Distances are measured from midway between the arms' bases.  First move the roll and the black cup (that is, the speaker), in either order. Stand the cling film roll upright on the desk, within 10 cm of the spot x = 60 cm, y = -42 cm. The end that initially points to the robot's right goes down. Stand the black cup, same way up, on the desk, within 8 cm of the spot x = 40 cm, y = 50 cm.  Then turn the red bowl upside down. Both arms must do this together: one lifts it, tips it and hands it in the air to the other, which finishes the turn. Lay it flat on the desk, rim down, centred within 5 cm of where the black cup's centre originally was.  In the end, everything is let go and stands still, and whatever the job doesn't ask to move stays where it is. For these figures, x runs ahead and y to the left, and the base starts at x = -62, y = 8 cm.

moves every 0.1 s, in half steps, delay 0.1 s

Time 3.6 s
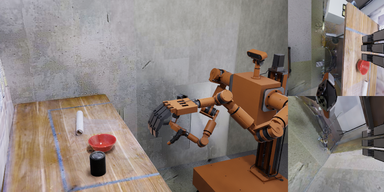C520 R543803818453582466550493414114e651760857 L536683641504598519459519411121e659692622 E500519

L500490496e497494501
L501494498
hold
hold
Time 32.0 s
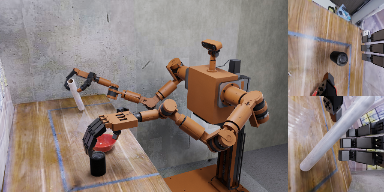C520 R379671750483582445587486453021e511705774 L457682586503598517466517407121e586681577 E500519

R494488519485506504500
R494488524480506504505
R496486523480506504505
R499490513488502501500
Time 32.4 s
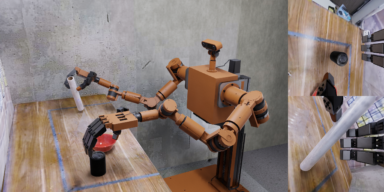C520 R378669755478575438585483450025e512703771 L457682586503598517466517407121e586681577 E500519

R497492512488502503500
R494492519485506504500
R495488526479506504506
R495490522480504504506
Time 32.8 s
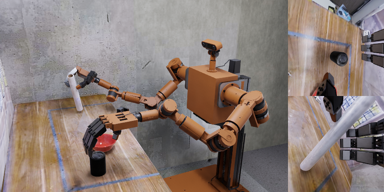C520 R377668759474568431584480449029e512701767 L457682586503598517466517407121e586681577 E500519

R497494512488502503500
R497494512488504501500
R496494518488504503500e502498496
R497494516488504503500e501502503
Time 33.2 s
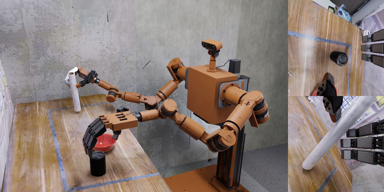C520 R376667762470561426582477448029e513699765 L457682586503598517466517407121e586681577 E500519

R498496514488504503500
R496498514488504503500
R496496514490502502500
R498496510490502502500
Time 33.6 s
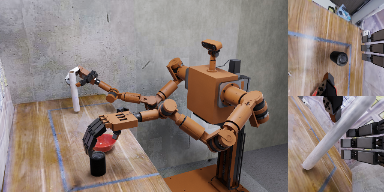C520 R375667766467555423581475447029e512698764 L457682586503598517466517407121e586681577 E500519

R498498510492502503500
R498498510492502503500
R498496510493502501500
R499498508493502501500e502506505
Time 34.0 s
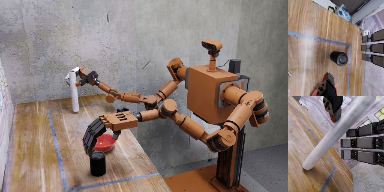C520 R374667768465550421581473447029e512697763 L457682586503598517466517407121e586681577 E500519

R499498506493502501500e501508507
R499498506493502501500
R498498505
R498498504497500501500
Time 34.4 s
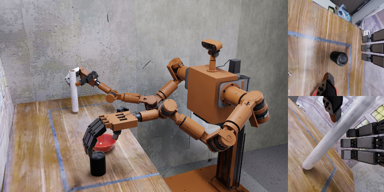C520 R374667769463547420580471447029e512697764 L457682586503598517466517407121e586681577 E500519

R500498504497500501500
R500496504495502502500
R499498506
R498498504e500508509
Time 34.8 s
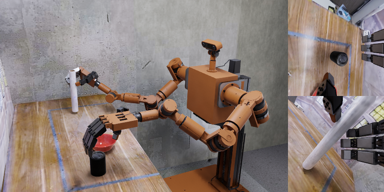C520 R374667770462545419580471447029e512697764 L457682586503598517466517407121e586681577 E500519

R498498504496500500500e500508509
R499498506
R500498504495502502500
R500498504
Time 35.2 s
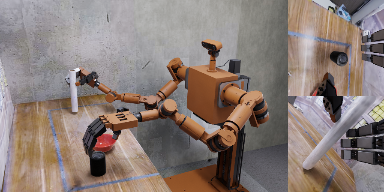C520 R373667771462543418579470447029e512698764 L457682586503598517466517407121e586681577 E500519

R499496506
R498498504497500501500
R499498502
hold
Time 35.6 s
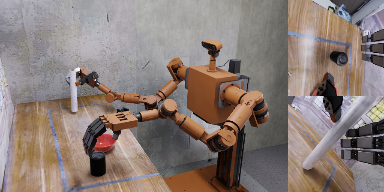C520 R373667771461541417579469447029e512697764 L457682586503598517466517407121e586681577 E500519

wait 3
R498510499500500496500
R496522498503500493500
R496516498502500495500
R497512501502500496500
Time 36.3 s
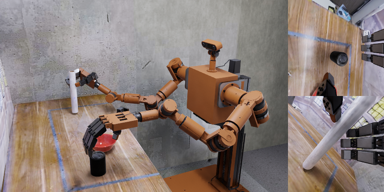C520 R373670771463543418578467447029e512698764 L457682586503598517466517407121e586681577 E500519

R500514500
R500516500
R500514500
R500508500
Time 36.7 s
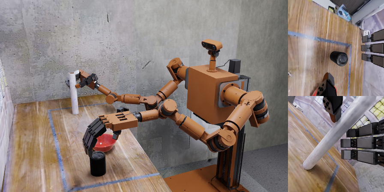C520 R373672771463543418578467447029e512698764 L457682586503598517466517407121e586681577 E500519

hold
R501500498501502498528
R503500497501502498528
R506500496500500500533e508514506
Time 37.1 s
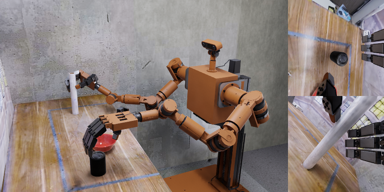C520 R373673771462544418578467446057e513699764 L457682586503598517466517407121e586681577 E500519

R506498496500500500524e507516508
R506496501500500500524
R507494503500500500515
R511488509501500498508
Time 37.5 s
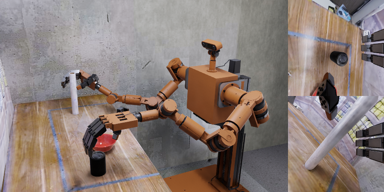C520 R375672771463543418578467447098e514701765 L457682586503598517466517407121e586681577 E500519

R513486515
R514484517
R512484517
R512482517500500500507
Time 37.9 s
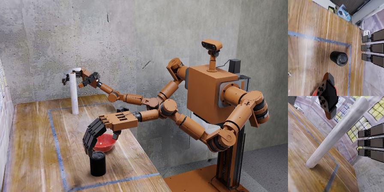C520 R377669774463543418578466447101e516703766 L457682586503598517466517407121e586681577 E500519

R512482517500500500507
R514482517502502501505
R514484517
R514484517
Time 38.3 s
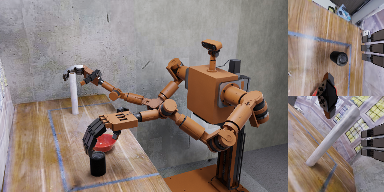C520 R380665777463543418578467447111e517705767 L457682586503598517466517407121e586681577 E500519

R512482517
R507490510
R502498505
hold
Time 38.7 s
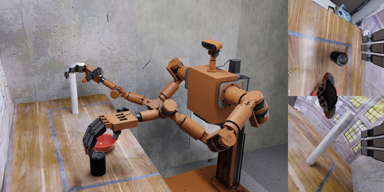C520 R382662780462543418578467447111e518707769 L457682586503598517466517407121e586681577 E500519

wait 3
R507492490502498501500e503502499
R523470464509494504500e512508499
R546448433520492509500e521514496
R570432404528488515500e530520496
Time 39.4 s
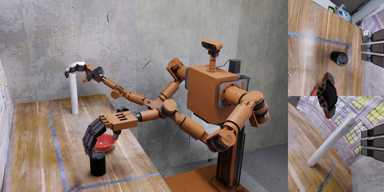C520 R387657773464548420581473447111e520709769 L457682586503598517466517407121e586681577 E500519

R585428385530486516500e535524496
R592436384528486515500e537524497
R591446390524488515500e535520496
R576462414521492512500e528516497
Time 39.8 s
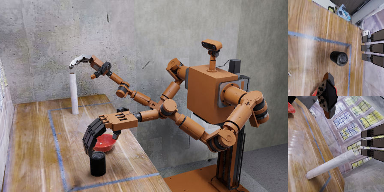C520 R405643749466558426588493453111e526713768 L457682586503598517466517407121e586681577 E500519

R551476446512494508500e516510498
R517492481505500502500e506504501
hold
hold
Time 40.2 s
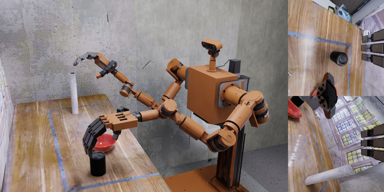C520 R412639742466560428590498456111e529715767 L457682586503598517466517407121e586681577 E500519

hold
hold
L495508498500500500493
L487516494500500500493
L486522492
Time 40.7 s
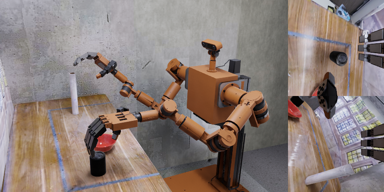C520 R412639742466560428590498456111e529715767 L456683585503599517466517407116e586682578 E500519

L484520491e497524521
L484520493e496526524
L485522495
L487524494
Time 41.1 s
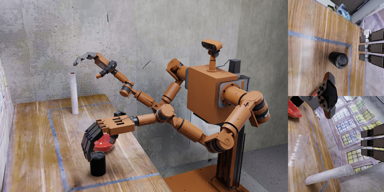C520 R412639742466560428590498456111e529715767 L452688584503599516466517407115e585685581 E500519

L490524493
L491524496
L493526497e502522516
L496526498502500501493e504524515
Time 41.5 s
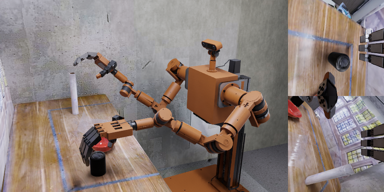C520 R412639742466560428590498456111e529715767 L450693583503599517466517407115e585687583 E500519

L498528499502500501493
L500528500
L500526500500500500495
L496528498500500500487
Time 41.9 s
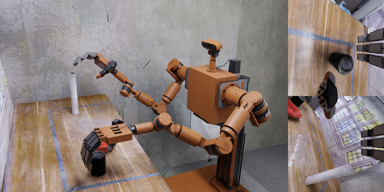C520 R412639742466560428590498456111e529715767 L450699583503598517466517408102e586691586 E500519

L494526495500500500492
L496514498
L495506498500500500479
L493508497500500500481
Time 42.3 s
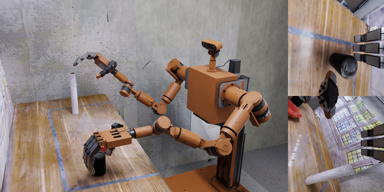C520 R412639742466560428590498456111e529715767 L449702582502598517466517408071e586692587 E500519

L495506498500500500480
L499502497500500500475
hold
hold
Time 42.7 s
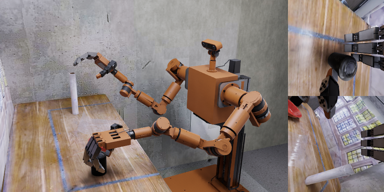C520 R412639742466560428590498456111e529715767 L448703582502598518466518408050e586692587 E500519

hold
hold
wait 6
L499488502
L500478500
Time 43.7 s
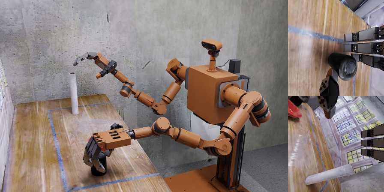C520 R412639742466560428590498456111e529715767 L448703582503598517466517408050e585692587 E500519

L500474500
L499472502
L499470502
L499472502
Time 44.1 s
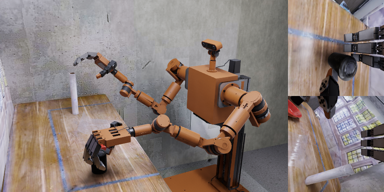C520 R412639742466560428590498456111e529715767 L449699582504598517466517407050e585689586 E500519

L500472500
L500472500
L499482502e495500506
L499492502e498504510
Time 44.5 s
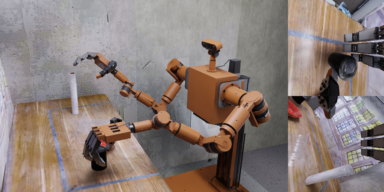C520 R412639742466560428590498456111e529715767 L449694581504599517466517407050e584688585 E500519

hold
hold
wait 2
L504494495e503498493
L521482483497496501500e515494472
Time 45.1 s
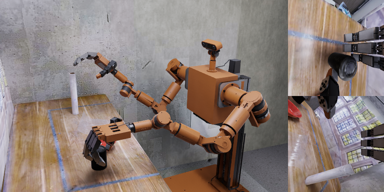C520 R412639742466560428590498456111e529715767 L449694582503598517466517408050e585688584 E500519

L542472471496494505500e531488446
L562470460496492505500e550482424
L583478456495490502500e564472412
L601490460495490502500e577466407
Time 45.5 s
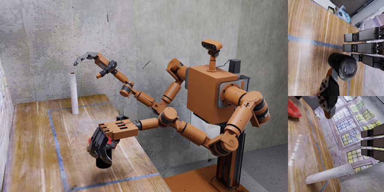C520 R412639742466560428589498455111e529715768 L461688575500599515471514406050e594684572 E500519

L614506461498490499500e589460410
L622524463499488497500e592456418
L622536467502488496500e590456431
L612536471502488495500e583462447
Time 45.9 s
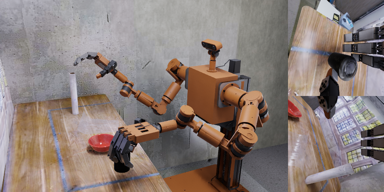C520 R412639742466560428589498455111e529715768 L486693569499599516478516404050e610677556 E500519

L591530477504490495500e565470463
L557518486503494497500e542480479
L522508495e517492492
L503500497
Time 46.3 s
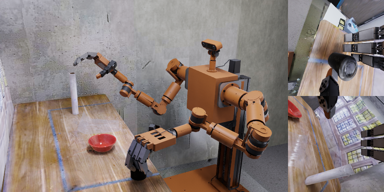C520 R412639741466560428590498456111e529715767 L499697565501598518484518403050e621672550 E500519

hold
hold
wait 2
L501510498
L501520498
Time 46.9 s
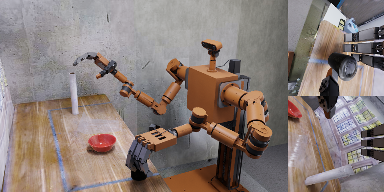C520 R412639741466560428590498456111e529715767 L499697566500598518483518403050e621673550 E500519

L501522498
L501522498497500501500e508530506
L501518498e508530506
L501516498
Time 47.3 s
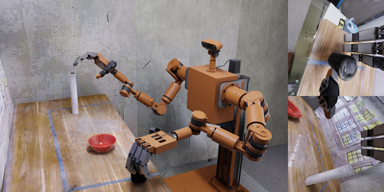C520 R412639741466560428590498456111e529715767 L499703565501599517483517403050e622676551 E500519

L502512501
L500510500
L500506500
hold
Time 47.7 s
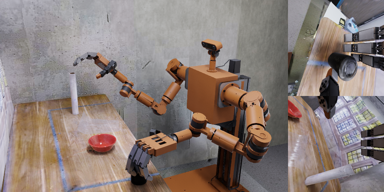C520 R412639741466560428590498456111e529715767 L499703565499599517483517403050e623678551 E500519

L504502502500500500526
L505502502500500500526
L507500503500500500532
L507500503501500498524
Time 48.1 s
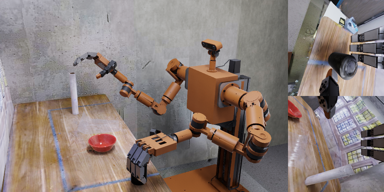C520 R412639741466560428590498456111e529715767 L499703566499599517482517403092e623678551 E500519

L505490502501500498515
L502478501500500500506
L502472501500500500507
L502470501500500500506
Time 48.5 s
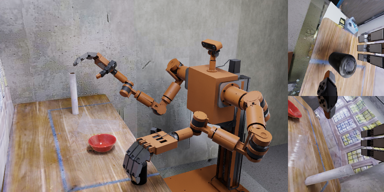C520 R412639741466560428590498456111e529715767 L500700567500598518483517403111e623677551 E500519

L502470501e497500501
L502472501e497502501
L502474501
L500474500
